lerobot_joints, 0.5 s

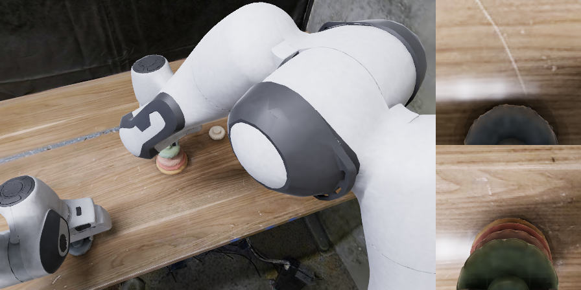R joints 19 33 2 -112 -1 144 66, 579 -34 99, -1 0 -100, -1 -100 0, 26. L joints 5 24 -3 -149 7 172 41, 421 254 29, 0 -1 -100, 0 -100 1, 48. Camera 71 6 796, 54 -20 -82, -35 -94 0
{"right_j1.pos": 18.8, "right_j2.pos": 32.9, "right_j3.pos": 1.8, "right_j4.pos": -111.8, "right_j5.pos": -0.8, "right_j6.pos": 144.3, "right_j7.pos": 66.1, "right_grip.pos": 33, "left_j1.pos": 4.9, "left_j2.pos": 24.2, "left_j3.pos": -2.7, "left_j4.pos": -148.7, "left_j5.pos": 6.8, "left_j6.pos": 172.4, "left_j7.pos": 40.7, "left_grip.pos": 62}

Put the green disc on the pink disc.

{"right_j1.pos": 19.1, "right_j2.pos": 33.8, "right_j3.pos": 1.5, "right_j4.pos": -111.8, "right_j5.pos": -1.3, "right_j6.pos": 145.2, "right_j7.pos": 66.7, "right_grip.pos": 20, "left_j1.pos": 4.9, "left_j2.pos": 24.2, "left_j3.pos": -2.7, "left_j4.pos": -148.7, "left_j5.pos": 6.9, "left_j6.pos": 172.4, "left_j7.pos": 40.5, "left_grip.pos": 63}
